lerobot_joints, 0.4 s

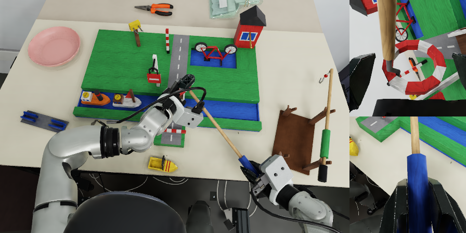R joints 29 -56 -35 -36 45 36 44, 215 -207 101, 63 57 -53, 68 -74 1, 18. L joints -83 35 -79 -6 25 48 -30, 408 -31 135, 83 -35 -44, -29 41 -87, 85. Camera 79 -37 660, 42 4 -91, 9 -100 0
{"right_j1.pos": 28.7, "right_j2.pos": -55.8, "right_j3.pos": -35.1, "right_j4.pos": -35.6, "right_j5.pos": 44.6, "right_j6.pos": 35.7, "right_j7.pos": 43.7, "right_grip.pos": 19, "left_j1.pos": -83.1, "left_j2.pos": 34.6, "left_j3.pos": -79.3, "left_j4.pos": -6.1, "left_j5.pos": 24.5, "left_j6.pos": 48.0, "left_j7.pos": -30.0, "left_grip.pos": 93}

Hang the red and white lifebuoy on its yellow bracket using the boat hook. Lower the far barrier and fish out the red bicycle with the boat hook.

{"right_j1.pos": 28.7, "right_j2.pos": -55.8, "right_j3.pos": -35.1, "right_j4.pos": -35.6, "right_j5.pos": 44.6, "right_j6.pos": 35.9, "right_j7.pos": 43.7, "right_grip.pos": 0, "left_j1.pos": -81.4, "left_j2.pos": 43.0, "left_j3.pos": -78.2, "left_j4.pos": -25.4, "left_j5.pos": 25.8, "left_j6.pos": 59.3, "left_j7.pos": -33.2, "left_grip.pos": 94}
